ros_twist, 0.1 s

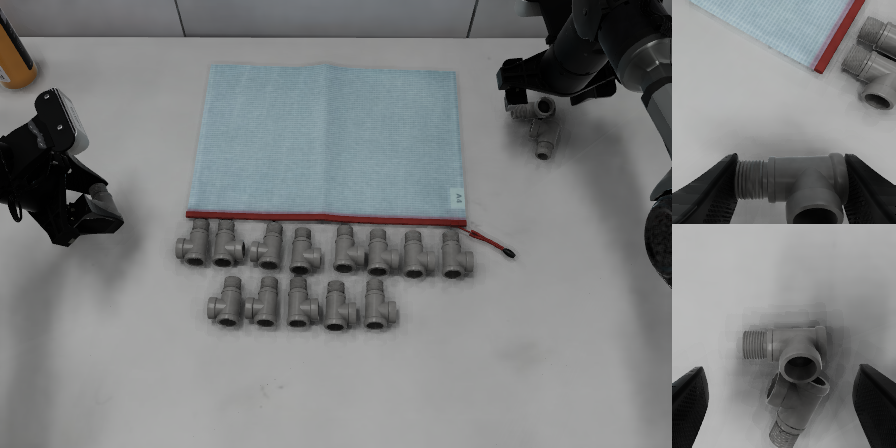R 554 -252 59, 26 1 -97, 10 -99 2, 76. L 392 268 59, 19 -50 -84, -87 -48 9, 54. Camera 38 -5 703, 46 1 -89, 2 -100 0

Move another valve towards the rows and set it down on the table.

right_twist: {linear: {x: 0.035, y: 0.008, z: -0.121}, angular: {x: 0.00, y: 0.00, z: 0.00}}
right_gripper: {position: 0.077}
left_twist: {linear: {x: 0.002, y: 0.003, z: -0.090}, angular: {x: 0.00, y: 0.00, z: 0.00}}
left_gripper: {position: 0.013}
